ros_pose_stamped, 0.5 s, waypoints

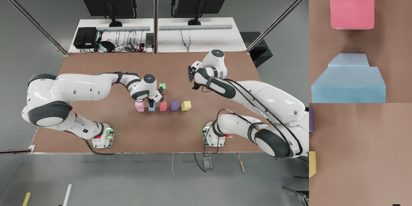R 361 -307 252, 3 5 -100, 100 1 3, 85. L 216 56 183, -4 0 -100, -100 -2 4, 53. Camera -110 30 1031, 36 0 -93, -1 -100 0
right_pose: {position: {x: 0.3608, y: -0.3074, z: 0.2515}, orientation: {x: -0.704, y: -0.709, z: -0.031, w: 0.006}}
right_gripper: {position: 0.0851}
left_pose: {position: {x: 0.2162, y: 0.0560, z: 0.1827}, orientation: {x: 0.713, y: -0.701, z: -0.013, w: 0.012}}
left_gripper: {position: 0.0532}

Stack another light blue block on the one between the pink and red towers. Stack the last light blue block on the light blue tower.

right_pose: {position: {x: 0.3458, y: -0.3279, z: 0.2308}, orientation: {x: -0.704, y: -0.710, z: 0.000, w: 0.000}}
right_gripper: {position: 0.0858}
left_pose: {position: {x: 0.2181, y: 0.0594, z: 0.1580}, orientation: {x: 0.709, y: -0.705, z: -0.003, w: 0.000}}
left_gripper: {position: 0.0124}
